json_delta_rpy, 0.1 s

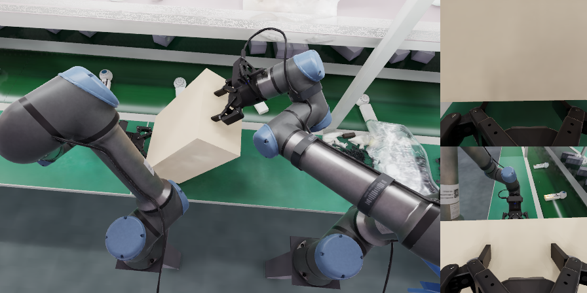R 379 85 367, 0 77 -64, 100 0 0, 88. L 378 311 63, 0 -96 -28, -100 0 0, 88. Camera -91 40 1015, 46 2 -89, 8 -100 2

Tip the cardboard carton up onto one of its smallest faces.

{"right": {"position": {"x": -0.1, "y": 1.4, "z": 0.3}}, "left": {"position": {"x": -0.3, "y": 2.4, "z": -3.5}}}
